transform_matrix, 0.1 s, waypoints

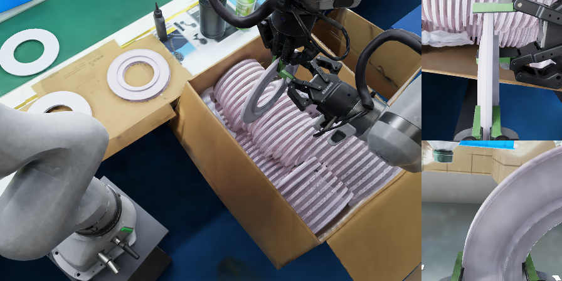R 519 143 256, 9 100 0, -99 9 -14, 50. L 454 146 327, 0 0 -100, -9 -100 0, 10. Camera 35 -7 863, 33 26 -91, 62 -78 0
right matrix: 0.139 -0.987 0.085 0.519 -0.008 0.085 0.996 0.143 -0.990 -0.139 0.003 0.256; gripper: 0.050
left matrix: 0.996 -0.089 -0.001 0.454 -0.089 -0.996 -0.003 0.146 -0.001 0.003 -1.000 0.327; gripper: 0.010

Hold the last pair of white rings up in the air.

right matrix: 0.140 -0.987 0.085 0.520 -0.010 0.084 0.996 0.141 -0.990 -0.140 0.002 0.255; gripper: 0.010
left matrix: 0.996 -0.088 0.000 0.453 -0.088 -0.996 -0.001 0.145 0.000 0.001 -1.000 0.327; gripper: 0.000
